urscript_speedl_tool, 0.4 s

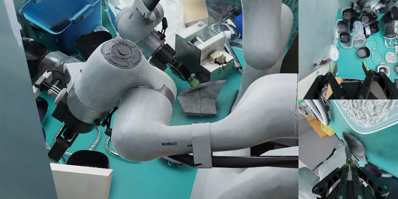R 152 1143 1244, 73 50 -47, -7 74 67, 9. L -193 834 712, -44 88 17, 35 -1 94, 88. Camera 1222, 0 70 71, 100 0 0

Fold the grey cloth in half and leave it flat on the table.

speedl(in_tool([0.000, -0.001, -0.005, -0.01, 0.00, 0.00]), a=5) # right
rq_move(245) # right
speedl(in_tool([0.000, 0.000, 0.000, 0.00, 0.00, 0.00]), a=5) # left
rq_move(0) # left
